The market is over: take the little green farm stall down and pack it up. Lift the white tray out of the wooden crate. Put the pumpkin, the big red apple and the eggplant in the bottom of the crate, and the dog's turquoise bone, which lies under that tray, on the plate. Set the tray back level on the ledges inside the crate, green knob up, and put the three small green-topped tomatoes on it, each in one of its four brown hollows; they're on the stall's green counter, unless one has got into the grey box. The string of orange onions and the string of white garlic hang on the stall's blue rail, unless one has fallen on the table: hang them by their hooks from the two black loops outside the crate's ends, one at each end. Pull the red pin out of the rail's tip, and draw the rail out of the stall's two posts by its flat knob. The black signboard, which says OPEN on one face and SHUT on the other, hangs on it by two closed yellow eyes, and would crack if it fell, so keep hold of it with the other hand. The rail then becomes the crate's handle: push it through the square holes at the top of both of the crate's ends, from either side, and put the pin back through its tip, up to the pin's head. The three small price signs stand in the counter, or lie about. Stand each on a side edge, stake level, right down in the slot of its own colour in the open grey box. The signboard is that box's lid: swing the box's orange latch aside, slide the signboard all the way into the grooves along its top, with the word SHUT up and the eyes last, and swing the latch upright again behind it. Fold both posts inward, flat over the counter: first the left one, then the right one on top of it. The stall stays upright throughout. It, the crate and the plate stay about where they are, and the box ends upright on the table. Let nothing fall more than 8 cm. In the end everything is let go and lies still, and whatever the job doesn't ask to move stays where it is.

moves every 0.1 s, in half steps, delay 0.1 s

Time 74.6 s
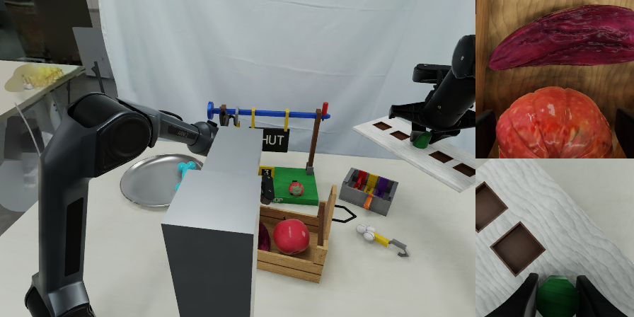C534 R595578385514586550596500473026 L499633374505600500495500400091

L490402499
L490398503506496497500
L493402507511494494500
R473500498498492500490 L486406512515484490500
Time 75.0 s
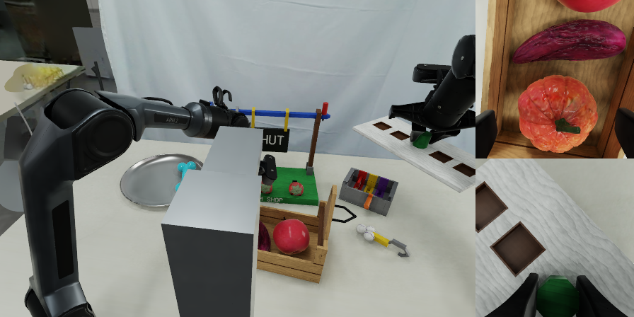C534 R595578385514586550596500473026 L500619374508600502495502400091

R445500496498484498490 L478404515518474485500
R402500492498474498490 L458406516516462482500
R371502488498466498490 L444412516515456480500
R350504483498460498490 L417418512513442476500
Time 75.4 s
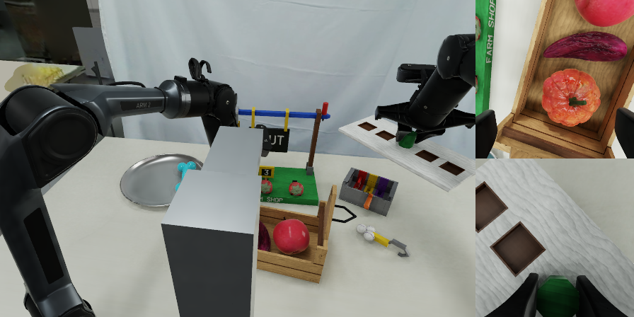C534 R582578385507586551599500486026 L496601377518597515512513402091

R344506480498458498490 L400422506510430472500
R343506476500456498490 L390426505511420466500
R345508473500454500490 L386428506515412462500
R346508469502454500490 L382440510520410459500
